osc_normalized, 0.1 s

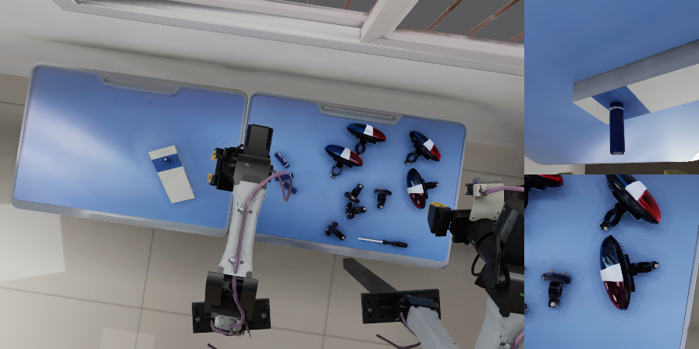R 279 -276 305, 48 -2 -87, -2 -100 1, 94. L 398 243 121, 14 58 -80, -97 23 0, 33. Camera 333 132 1217, 4 -1 -100, -5 -100 0

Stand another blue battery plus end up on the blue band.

[0.000, 0.000, 0.000, 0.000, 0.000, 0.000, -1.00, -0.034, -0.088, 0.004, -0.030, 0.007, -0.049, 0.26]
